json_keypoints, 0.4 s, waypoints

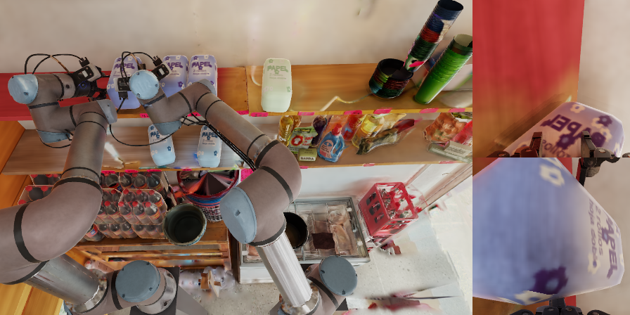R 648 336 441, 75 31 -58, 61 1 79, 0. L 642 466 447, 75 -34 -56, 60 1 80, 41. Camera -160 0 1096, 57 0 -82, -2 -100 -1
{"right": {"points": [558.1, 299.3, 510.8, 642.2, 336.0, 432.8, 654.5, 336.1, 448.7]}, "left": {"points": [551.4, 506.5, 514.9, 660.1, 466.0, 471.6, 623.4, 465.7, 422.9]}}

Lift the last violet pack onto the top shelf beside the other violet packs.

{"right": {"points": [560.0, 300.4, 509.5, 644.1, 338.7, 432.5, 656.2, 338.9, 448.4]}, "left": {"points": [559.4, 502.7, 512.6, 666.6, 460.1, 467.9, 629.7, 460.4, 420.0]}}
